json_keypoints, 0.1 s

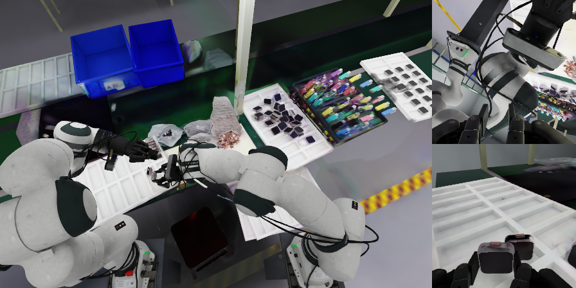R 372 319 56, 9 92 -39, 100 -10 -1, 47. L 353 256 320, -12 -90 -43, 91 8 -41, 30. Camera -104 3 1147, 52 0 -86, -4 -100 -2
{"right": {"points": [361.9, 208.9, 102.6, 338.8, 322.2, 56.1, 405.6, 315.6, 55.4]}, "left": {"points": [367.2, 363.3, 371.5, 376.2, 257.8, 309.8, 330.5, 253.9, 330.3]}}

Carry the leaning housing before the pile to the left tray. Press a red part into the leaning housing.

{"right": {"points": [362.4, 215.9, 89.9, 358.6, 327.4, 43.6, 386.1, 324.8, 43.4]}, "left": {"points": [367.3, 363.6, 371.6, 376.4, 258.0, 309.8, 330.5, 254.1, 330.4]}}
